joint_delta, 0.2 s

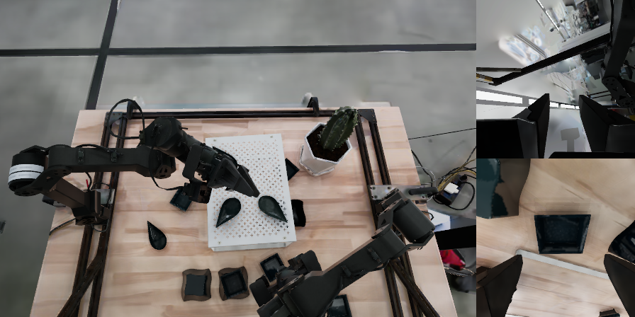R joints 34 123 97 -67 19 -83, -172 -91 68, 30 16 -94, -45 89 0, 74. L joints 11 93 68 46 48 97, -48 -6 422, -63 -73 27, 14 -44 -88, 24. Camera -191 22 914, 39 -1 -92, -2 -100 0

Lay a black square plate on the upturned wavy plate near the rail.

R500500501499500500501 L500500500500500500499
